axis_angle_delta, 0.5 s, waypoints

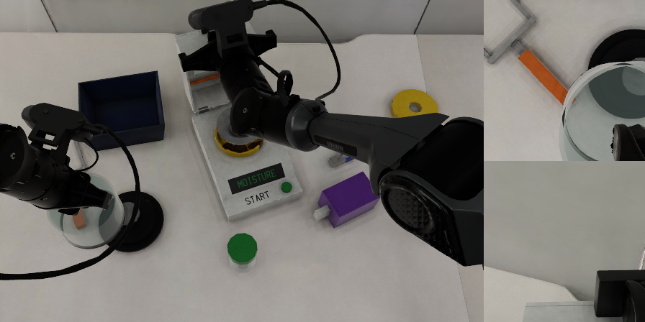R 529 57 200, 91 33 -24, 34 -94 0, 0. L 259 238 147, 24 -6 -97, -27 -96 -1, 19. Camera 3 7 713, 49 1 -87, 1 -100 0

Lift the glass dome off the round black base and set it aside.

right position: 0.2 0.3 0.3; rotation: 0.00 0.33 0.94 0.6
left position: -3.3 7.6 -0.5; rotation: -0.02 -0.04 1.00 6.3; gripper: 1.3
